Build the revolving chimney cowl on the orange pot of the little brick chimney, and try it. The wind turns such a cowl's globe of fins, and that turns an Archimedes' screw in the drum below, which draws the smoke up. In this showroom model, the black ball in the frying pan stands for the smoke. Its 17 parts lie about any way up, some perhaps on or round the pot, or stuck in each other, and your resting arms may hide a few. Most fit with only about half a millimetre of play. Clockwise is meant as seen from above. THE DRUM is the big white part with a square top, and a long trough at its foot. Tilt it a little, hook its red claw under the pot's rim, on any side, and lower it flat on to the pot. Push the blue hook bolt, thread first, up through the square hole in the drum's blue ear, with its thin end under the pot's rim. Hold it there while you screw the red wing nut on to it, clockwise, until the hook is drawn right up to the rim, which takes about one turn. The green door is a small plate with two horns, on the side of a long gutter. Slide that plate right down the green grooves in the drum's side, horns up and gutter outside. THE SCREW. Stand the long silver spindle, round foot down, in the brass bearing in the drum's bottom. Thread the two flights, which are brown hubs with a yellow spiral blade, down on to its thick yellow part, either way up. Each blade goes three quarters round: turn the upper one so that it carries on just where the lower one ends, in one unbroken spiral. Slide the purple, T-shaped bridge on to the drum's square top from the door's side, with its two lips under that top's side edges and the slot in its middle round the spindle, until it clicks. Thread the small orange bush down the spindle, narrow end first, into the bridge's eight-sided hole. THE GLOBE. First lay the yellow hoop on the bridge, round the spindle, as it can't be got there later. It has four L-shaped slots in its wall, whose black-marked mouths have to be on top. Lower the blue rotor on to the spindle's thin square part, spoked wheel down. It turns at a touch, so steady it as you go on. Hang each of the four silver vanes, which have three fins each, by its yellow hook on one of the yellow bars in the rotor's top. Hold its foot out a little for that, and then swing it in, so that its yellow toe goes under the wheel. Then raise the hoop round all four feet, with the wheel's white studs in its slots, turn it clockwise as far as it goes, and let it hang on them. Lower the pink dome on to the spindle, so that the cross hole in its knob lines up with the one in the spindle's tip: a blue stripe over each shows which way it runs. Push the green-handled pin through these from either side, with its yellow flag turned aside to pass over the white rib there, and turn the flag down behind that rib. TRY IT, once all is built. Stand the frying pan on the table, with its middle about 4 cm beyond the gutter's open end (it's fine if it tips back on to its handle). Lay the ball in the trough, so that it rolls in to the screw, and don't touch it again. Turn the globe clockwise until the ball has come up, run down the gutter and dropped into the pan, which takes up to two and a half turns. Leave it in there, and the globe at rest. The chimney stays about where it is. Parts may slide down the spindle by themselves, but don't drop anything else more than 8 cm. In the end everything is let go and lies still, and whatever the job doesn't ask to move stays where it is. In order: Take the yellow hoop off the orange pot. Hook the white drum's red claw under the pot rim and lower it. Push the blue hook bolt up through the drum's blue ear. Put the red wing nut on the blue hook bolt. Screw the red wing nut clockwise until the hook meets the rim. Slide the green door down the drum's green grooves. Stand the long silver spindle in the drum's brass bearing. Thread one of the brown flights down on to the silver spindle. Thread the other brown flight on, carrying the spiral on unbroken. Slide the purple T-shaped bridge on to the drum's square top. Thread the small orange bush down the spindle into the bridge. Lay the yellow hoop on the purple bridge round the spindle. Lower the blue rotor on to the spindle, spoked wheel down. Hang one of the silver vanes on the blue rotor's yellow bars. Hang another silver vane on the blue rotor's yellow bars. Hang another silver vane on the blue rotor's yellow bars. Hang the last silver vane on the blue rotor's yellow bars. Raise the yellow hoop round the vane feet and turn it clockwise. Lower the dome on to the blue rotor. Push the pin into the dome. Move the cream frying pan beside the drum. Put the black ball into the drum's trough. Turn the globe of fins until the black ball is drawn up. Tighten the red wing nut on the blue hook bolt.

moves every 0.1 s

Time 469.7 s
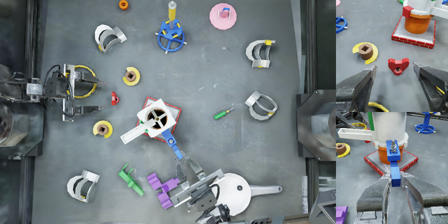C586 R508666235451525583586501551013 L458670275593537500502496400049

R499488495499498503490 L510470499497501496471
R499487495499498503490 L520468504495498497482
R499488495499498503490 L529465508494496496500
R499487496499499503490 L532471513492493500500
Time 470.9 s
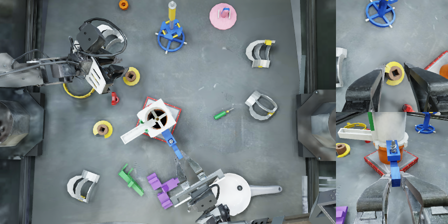C586 R508666235451525583586501551013 L472664296567568529561471427027

R499487495499498503490 L501502505484476514500
R499487495499498503490 L499500496483477514500
R498488495499498503490 L498497490483477514500
R499488495499499503490 L496494482482478515500
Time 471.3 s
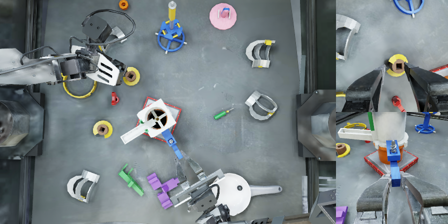C586 R508666235451525583586501551013 L469666295543586529585472456027

R499488494499498503490 L495491476481479515500
R499488495499499503490 L494488469481480516500
R499488495499499503490 L493486465482480516500
R499489496499498503490 L492485463484484515500
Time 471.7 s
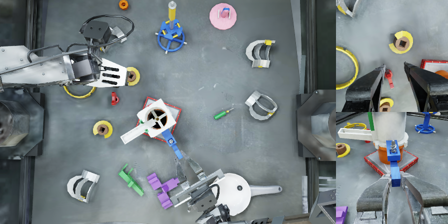C586 R508666235451525583586501551013 L465664287520597517597483483027

R499488495499498503490 L493486463485487514500
R499488495499498503490 L495492470489490511500
R499488495499499503490 L497497475491493508500
R499489495499498503490 L499503483495496505500
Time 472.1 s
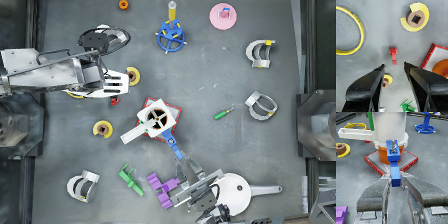C586 R508666235451525583586501551013 L461663276502600502600498499027

R499489495499498503490 L500507489497497503500
R499488495499499503490 L502504494
R499489496499499503490 L503500496
R499489496499498503490 L503498497
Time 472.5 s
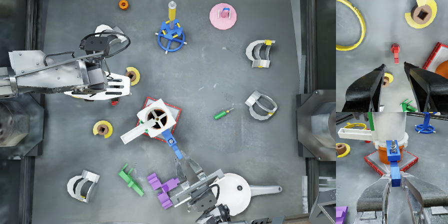C586 R508666235451525583586501551013 L461665274499600499600501501027

R499488495499498503490 L502498497
R499488496499498503490 L502497497
R499489495499498503490 L503497497
R499488495499499503490 L502498497
R499489495499499503490 L502497497
R499488495499499503490 L502497497
R499488495499498503490 L502497497
R499488496499498503490 L502497497
R499489496499499503490 L502498497
R499488495499498503490 L502498497
R499489495499498503490 L502497497
R499488496499499503490 L502497497
R499488495499498503490 L502497497
R499488495499498503490 L502497497
R499488496499499503490 L503497498
R499489496499499503490 L503497497
R499488495499498503490 L502498497
R499488495499498503490 L503497498
R499488495499498503490 L502497498
R499489496499499503490 L502497498
R499489495499498503490 L502497498
R499488495499498503490 L501498499
R499489495499498503490 L503503498
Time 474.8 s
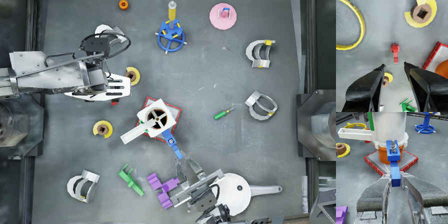C586 R508666235451525583586501551013 L461665274499600499600501501027

R499488495499499503490 L503509498501501499500
R499488495499498503490 L503514497
R499489495499498503490 L502515497
R499489495499498503490 L501516497
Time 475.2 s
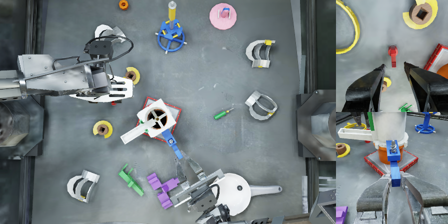C586 R508666235451525583586501551013 L462669273500600500600500500027

R499489496499499503490 L500514498
R499488495499499503490 L500512499
R499488495499498503490 L499507499
R499489495499498503490 L499506499
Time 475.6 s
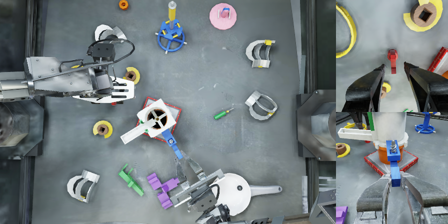C586 R508666235451525583586501551013 L462674273501600500600499500027

R499488495499498503490 L499507499
R499489495499499503490 L499508498
R498489496499499503490 L500508499
R499489496499499503490 L499507499
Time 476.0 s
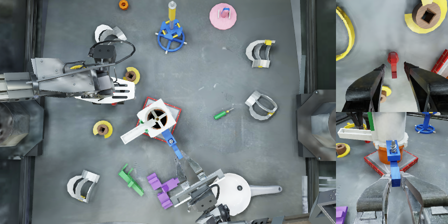C586 R508666235451525583586501551013 L462676273500600500600500500027

R499489495499498503490 L499504499
R498489495499498503490 L499501498
R499489495499498503490 L500500499501500499474
R499489496499499503490 L499500499501500500474
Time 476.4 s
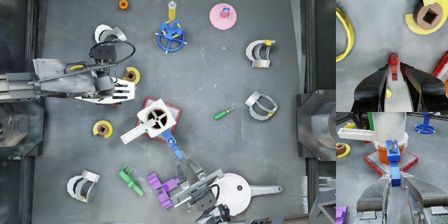C586 R508666235451525583586501551013 L462677273501600500600499500014

R499489495499498503490 L499499499501501500487
R499489495499498503490 L500499499500501500494
R499489496 L500499499501501499494
R499489495499498503490 L500499499500501500494
R499488495499498503490
R499489495499498503490
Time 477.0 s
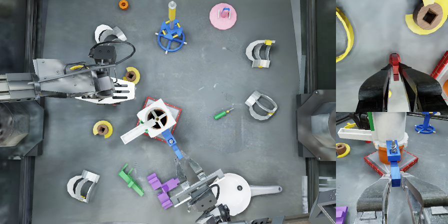C586 R508666235451525583586501551013 L462677273501600500600499500007

R499489495499499503490
R499488495499498503490
R499489496499498503490
R499489495499499503490
R499489495499498503490
R499489496499498503490
R498489495499498503490
R499489496499498503490
R499489496499498502490
R499489495499499503490
R499489495499499503490
R499489495499498503490
R499488495499498503490
R499489495499498503490
R499489496499499503490
R499489495499498503490
R499489495499498503490
R499489495499498503490
R499489495499498503490
R499489495499498503490
R498489495499498503490
R499489495499498503490
R499489495499498503490
R499488495499498503490 L502487499501498499494
R498489495499498503490 L504473497501496499494
R499489495499498503490 L505460494500491499494
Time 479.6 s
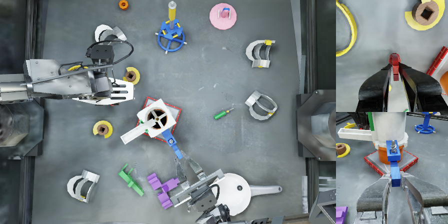C586 R508666235451525583586501551013 L462674273501600501600499501007

R499489496499499503490 L506454492500487499494
R499489495499498502490 L506449488499481499494
R499489496499498503490 L506447484499476499494
R499489495499498503490 L509447481499472499494
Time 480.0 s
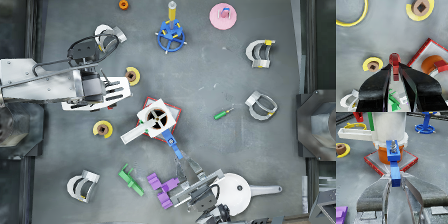C586 R508666235451525583586501551013 L464655268501600501596499528007

R498489495499498503490 L513449480500471499494
R499489495499498502490 L519457479499470500494
R498489495499498503490 L524462479499469500494
R498489495499498503490 L528469478499469500494
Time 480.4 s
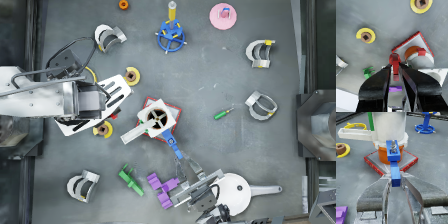C586 R508666235451525583586501551013 L469641262502600501581498559007

R499489496499499503490 L531474477499469501494
R499490496499499502490 L533477476499470501494
R499489495499498503490 L533480475499470501494
R499489495499498503490 L534485475499472500494
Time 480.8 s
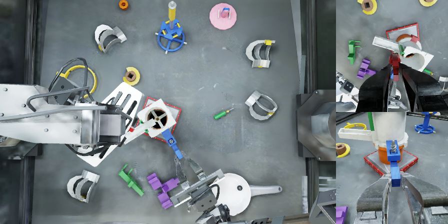C586 R508666235451525583586501551013 L479632254502600501552498585007

R498489495499498503490 L534491476499474500494
R499490496499499502490 L537501479499480500494
R499490495499498502490 L539511482499485500494
R498490495499498502490 L539522487499490501494
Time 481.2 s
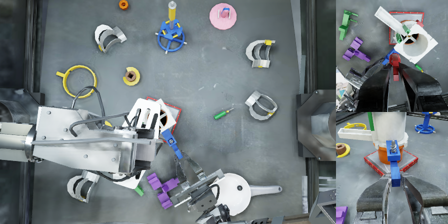C586 R508666235451525583586501551013 L493632246502600501526499597007

R498489495499498503490 L538529490499493501494
R498490495499498503490 L531532494499496500494
R499490496499498502490 L524531496
R499490496 L515527497
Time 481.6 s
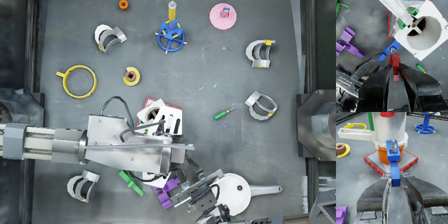C586 R508666235451525583586501551013 L502641244501600501523499597007

R498489496499499503490 L509526497
R499490496 L504517499
R499490496 L501510499
R498490495499498503490 L500505499
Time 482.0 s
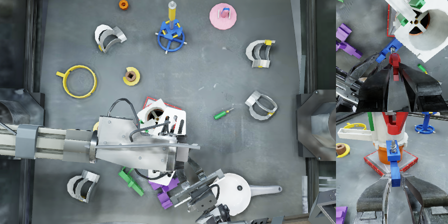C586 R508666235451524584586500551013 L504647244503600501523499597007

R499490496499498502490 L500504499
R498490495499498502490 L499504499
R498490495499498503490 L499503498
R498490495499498503490 L499503499
R498490495499498503490 L499503499
R498490495499498503490 L499503499
R499490496499498502490 L500503499
R498490495499498502490 L499503500
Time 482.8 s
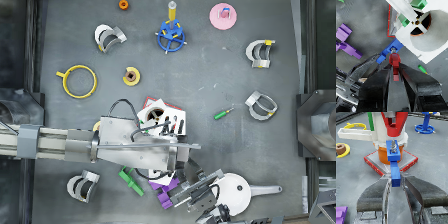C586 R508666235451524584586500551013 L504647244502600500522499598007

R499490496499498502490
R498490495499498503490
R499490496499498503490
R499490496499498502490
R499489495499499502490
R499490496499499502490
R499490495499498503490
R498490495499498503490
R498490495499498503490
R498490495499498503490
R499489496499498503490
R499490496
R499490495499498503490
R498490495499498503490
R499489495499498503490 L500502500500501501494
R499490496 L500504501
R498490496499499502490 L500505502501501501494
R498489495499498502490 L500505502
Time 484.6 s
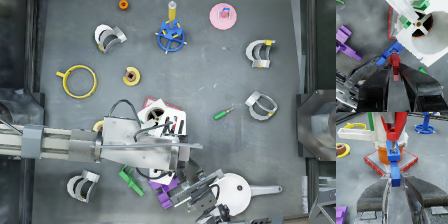C586 R508666235451524584586500551013 L504649244500600500522500598007

R499491496 L500506501
R499489495499498503490 L500507501
R499490496499498503490 L500508500
R498490495499498503490 L501507500
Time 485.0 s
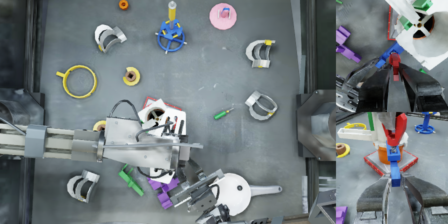C586 R508666235451524584586500551013 L504651244500600500522499598007

R499490496499498502490 L499508501
R499490496499499502490 L500507500
R499490495499498502490 L500505501
R499490496499498503490 L500502501
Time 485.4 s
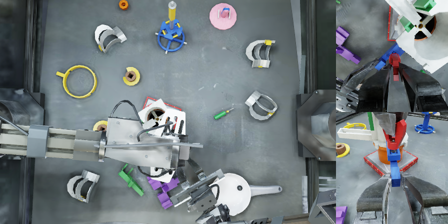C586 R509666235451524584586500551013 L504653244500600501522499598007

R499490496499499503490
R498490495499498503490
R499490496
R499489496499498503490
R498489496499499503490
R498490495499498502490
R499489496499498502490
R499489496499499503490
R499489496499499503490
R498488496499498503490
R499489496499498502490
R499489496499498502490
R499489496499499503490
R499489496499498503490
R498488496499498503490
R498488496499498503490
R499488496499499503490
R498488495499498503490
R498488496499498503490
R498488496499498503490
R499489496499498503490
R499489496
R498488496499498503490
R499489496499498503490
R498488496499498503490
R499489496
R498488496499498503490
R498488496499498503490
R499489496
R498488496499499503490
R498488496499498503490 L500500500500522501494
R498489495499498503490 L500500500500544501494
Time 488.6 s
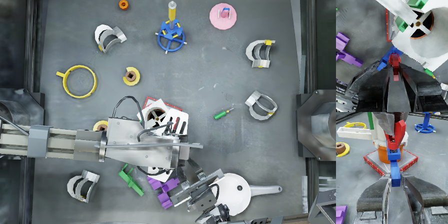C586 R509666235451525584586500551013 L504653244500600501531499595007

R499489496499498503490 L500500500500555501494
R498488495499498503490 L501499500500557500494
R499487496 L501498501500557500494
R499487496500499503490 L501498501500557501494
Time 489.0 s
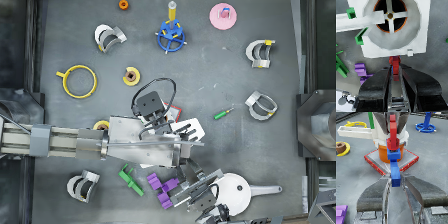C586 R508666235451525583586500551013 L504654244500600501587499549007

R500488496 L502497501500557501494
R499488497500499503490 L501498501500557501494
R500488497499499503490 L501497501500557500494
R500487496499499503490 L501496501500557500494
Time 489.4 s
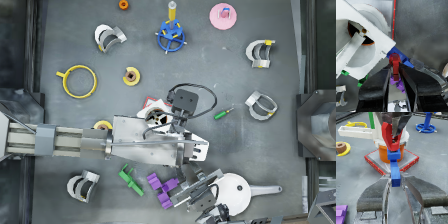C586 R508666235450525583586500551013 L504654244500600501597500475007

R500487497499499503490 L502497501500557500494
R500488497 L501497501500557500494
R500487497499499503490 L501497501500557500494
R500488496 L501497501500557500494
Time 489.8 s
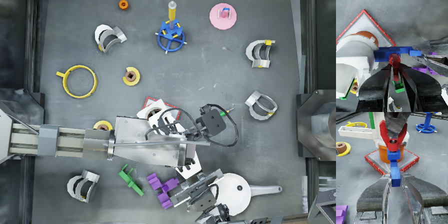C586 R508666235450525583586500551013 L504654244500600500554500416007

R500488497 L502497501501557500494
R500488496 L502495501501558500494
R500488497 L501497501501558500494
R500488497 L502496501500557500494
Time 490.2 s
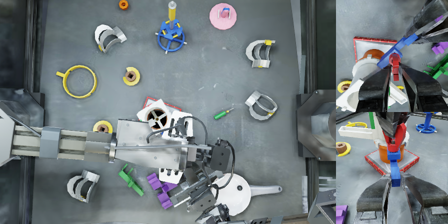C586 R508666235450525583586500551013 L504655244500600500472500404007

R500488496499499503490 L502496501500557500494
R500488497 L502495501500557499494
R501489496 L502496502500557499494
R500488496 L501496501500557499494
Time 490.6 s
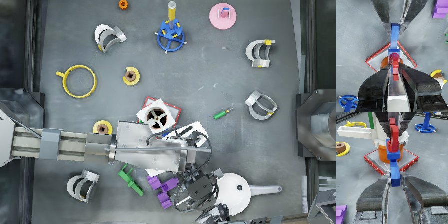C586 R508666235451525583586500551013 L504655244499600500419499442007

R499488496 L501495501500557499494
R499488496499499503490 L500494501500557499494
R499488496499499503490 L500493500500558499494
R499488495499499503490 L500492500500557499494
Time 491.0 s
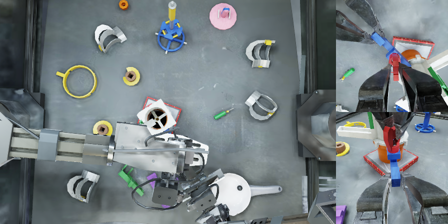C586 R508666235451525583586500551013 L504655244498600500403498523007

R499488496499499503490 L500492501500557499494
R499488497499499503490 L500492501499557499494
R499488496499499503490 L500492500499557499494
R499488496499499503490 L500492501499557499494
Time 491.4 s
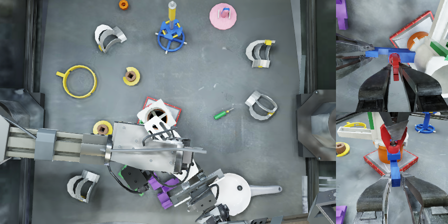C586 R508666235451524584586500551013 L504655244498600501446498584007

R499488496499499503490 L500492501499557499494
R499489496499499503490 L500492501499556499494
R499489496499499502490 L500492501499535499494
R499490496499498502490 L500492501499513498494
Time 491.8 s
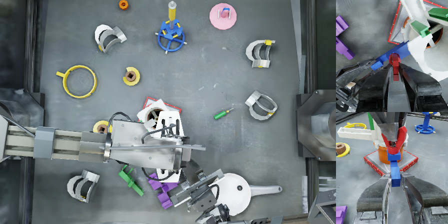C586 R508666235451524584586500551013 L504655244498600501500499600007

R499490497499499502490 L500491501
R499490496499499502490 L501492500
R499490496499499502490 L500500500500500500494
R499490496498499503490
R499490496498499503490
R499489496499499502490
R498489496498499502490
R499490496499499502490
R499489496498498503490
R499489496498498503490
R498489496498499502490
R498489495499498503490
R498489496499499503490
R499490495498499503490
R498489495498499503490
R498489496499499502490
R499490496499499502490
R498489496498499503490
R499489496498499503490
R499489496499499503490
R499490496499499502490
R499490495498499503490
R498489496499499503490
R499490496499499502490
R499490496498499502490
R499489496499499502490
R498489495499499503490
R499489496499499503490
R499490496498499503490
R498489496498499502490
R499490496
R499490496499499503518 L500499499500500500516
R499490496499499503518 L500499500500500500516
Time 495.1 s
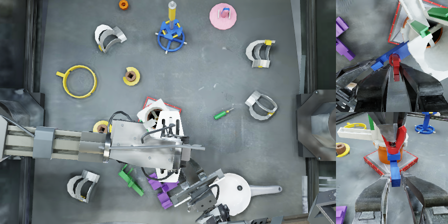C586 R509666235451524584586500551021 L504656244498600501501499600015

R499490495498499502515 L500499499500500500512
R498490496498499503500 L501498500
R498490496498499503500 L501498500
R498490497498498502500 L501498501
R498490496498499503500 L501498500
R502487488498498503500 L502487501500499499500
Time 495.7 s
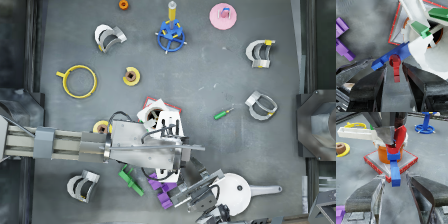C586 R509666235451524584586500551030 L504656243498600501502499600021

R507484481498498503500 L503477500499500498500
R513484476495497502500 L503471500
R516485476494496501500 L504468500499500497500
R521488482490494500500 L504475499500480496507
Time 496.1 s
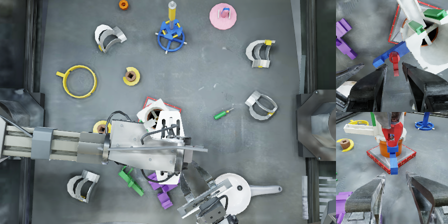C586 R514664228448527581585502553030 L503651244496600501498499600022

R526492487486491499500 L504482499500460496507
R530497494481489498500 L503487499501448497500
R533501498477487497500 L503488499501447496500
R528500495476483498500 L504489498501447496500
